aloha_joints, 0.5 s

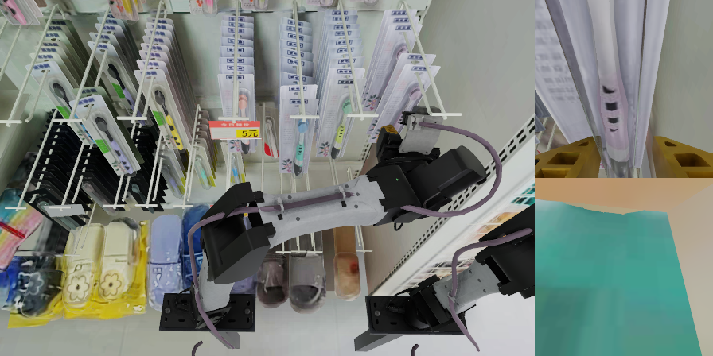R joints -65 91 94 -60 -47 -47, 270 -508 789, 83 -1 -56, -3 -100 -2, 94. L joints -72 105 93 -25 -64 -32, 285 -157 784, 97 -5 -25, -6 -100 -4, 31. Camera -151 80 1371, 49 2 -87, 1 -100 -2
[-1.256, 1.825, 1.615, -0.431, -1.119, -0.554, 0.32, -1.126, 1.583, 1.639, -1.050, -0.828, -0.827, 1.00]

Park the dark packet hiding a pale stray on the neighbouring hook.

[-1.432, 1.567, 1.281, -0.136, -1.071, -0.317, 0.33, -1.126, 1.583, 1.639, -1.050, -0.828, -0.827, 1.00]
